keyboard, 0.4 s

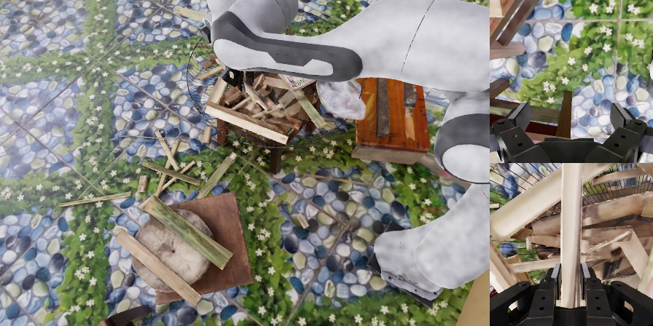R -12 641 500, 10 99 -3, 78 -6 62, 19. L -127 670 -169, 1 100 -3, 79 -2 -61, 85. Camera 987, -2 92 38, 100 2 0

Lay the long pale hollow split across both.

R> a9 r21 s11 e4 x19
